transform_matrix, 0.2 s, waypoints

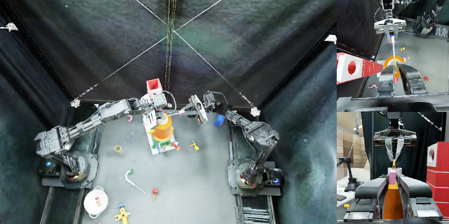R 239 -79 326, -37 87 33, 92 39 2, 9. L 205 13 364, 22 -67 -71, -95 -32 0, 3. Camera -207 7 1226, 44 -2 -90, 4 -100 4
right matrix: 0.108 0.922 -0.371 0.239 -0.313 0.386 0.868 -0.079 0.944 0.023 0.330 0.326; gripper: 0.009
left matrix: 0.225 -0.948 0.224 0.205 -0.674 -0.318 -0.667 0.013 0.703 -0.001 -0.711 0.364; gripper: 0.003

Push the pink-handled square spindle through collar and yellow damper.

right matrix: 0.107 0.922 -0.371 0.239 -0.314 0.386 0.867 -0.079 0.943 0.024 0.331 0.326; gripper: 0.007
left matrix: 0.222 -0.948 0.230 0.205 -0.671 -0.320 -0.669 0.016 0.708 -0.006 -0.707 0.364; gripper: 0.000
